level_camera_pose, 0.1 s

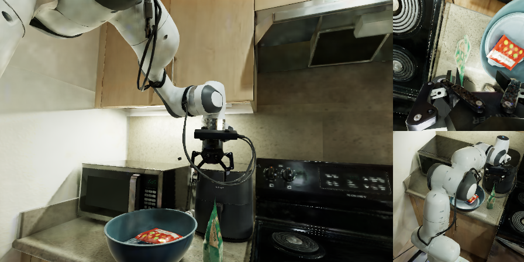R 57 121 675, 1 100 1, -100 1 7, 87. Camera 387, 0 -8 100, 100 -4 0
R514530419501600501400501507087

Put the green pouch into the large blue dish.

R517531420500600500400500507087
